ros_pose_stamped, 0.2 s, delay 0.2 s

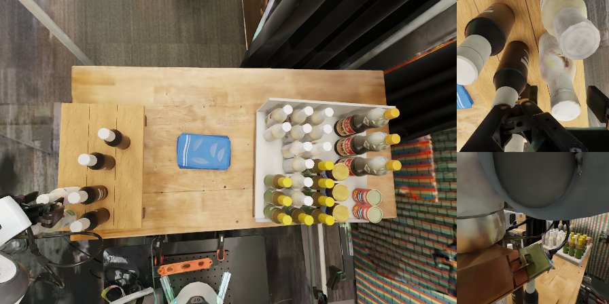R 400 351 249, 23 -9 -97, 26 97 -3, 52. Camera 452 7 912, 8 -14 -99, -2 -99 14
pose: {position: {x: 0.4000, y: 0.3505, z: 0.2489}, orientation: {x: 0.127, y: 0.984, z: -0.032, w: 0.121}}
gripper: {position: 0.0520}

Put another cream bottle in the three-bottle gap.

pose: {position: {x: 0.3993, y: 0.3503, z: 0.2412}, orientation: {x: 0.127, y: 0.984, z: -0.019, w: 0.125}}
gripper: {position: 0.0410}
